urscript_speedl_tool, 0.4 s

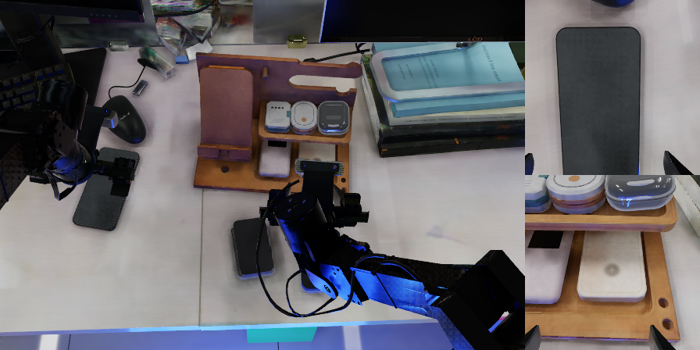R 89 806 425, 4 50 86, 100 0 -5, 73. L -273 784 430, 4 97 26, 98 0 -18, 87. Camera 854, 1 87 49, 100 -1 0

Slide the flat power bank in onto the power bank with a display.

speedl(in_tool([-0.073, -0.101, -0.198, 0.23, 0.01, -0.15]), a=5) # right
rq_move(44) # right
speedl(in_tool([0.000, 0.000, 0.000, 0.00, 0.00, 0.00]), a=5) # left
rq_move(0) # left
